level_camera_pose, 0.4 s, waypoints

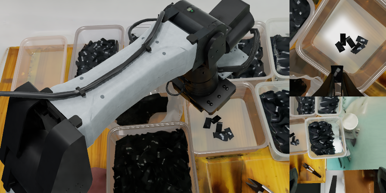R 318 403 262, 0 89 46, 100 1 -2, 98. L 68 591 350, 13 98 13, 67 1 -74, 12. Camera 703, -7 85 53, 100 8 0
R579601316500589546600501498098 L517648337513598513567501426012

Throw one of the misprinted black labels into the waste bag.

L500643342519597517567499426006
